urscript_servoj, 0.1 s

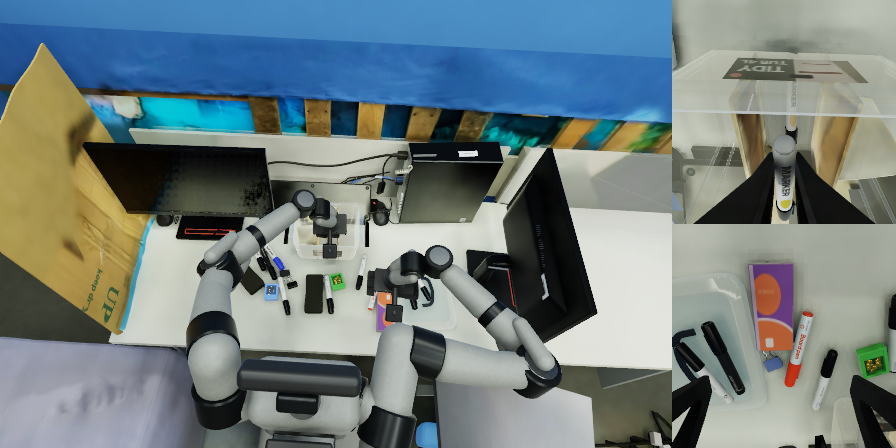R joints -18 82 -15 -141 -19 -47 -85, 311 -192 181, 0 1 -100, 4 100 1, 89. L joints -57 12 -54 -68 -51 -43 -72, 526 -11 127, 17 1 -99, -5 100 0, 13. Camera -107 -45 1202, 53 1 -85, 5 -100 2
servoj([-0.3073, 1.4384, -0.2598, -2.4695, -0.3385, -0.8278, -1.4770]) # right
rq_move(2) # right
servoj([-0.9932, 0.2128, -0.9435, -1.1888, -0.8974, -0.7524, -1.2633]) # left
rq_move(219) # left

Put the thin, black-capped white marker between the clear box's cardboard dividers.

servoj([-0.9412, 0.0582, -0.8395, -0.9175, -1.0083, -0.8968, -1.2185]) # left
rq_move(229) # left
